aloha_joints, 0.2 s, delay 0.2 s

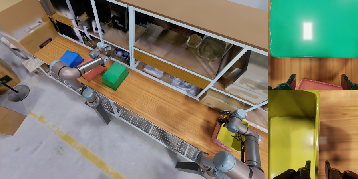R joints 82 -97 121 -113 -95 -4, 419 -646 169, 0 -9 -100, 5 99 -9, 31. L joints 85 -96 115 -109 -91 -94, 438 790 195, 0 -1 -100, -100 1 0, 88. Camera -303 -58 1479, 41 25 -88, 51 -86 0
[1.475, -1.669, 2.006, -1.903, -1.583, -1.648, 1.00, 1.435, -1.700, 2.106, -1.981, -1.655, -0.069, 0.36]

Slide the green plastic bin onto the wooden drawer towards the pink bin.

[1.475, -1.669, 2.006, -1.903, -1.583, -1.648, 1.00, 1.436, -1.721, 2.065, -1.918, -1.655, -0.069, 0.79]
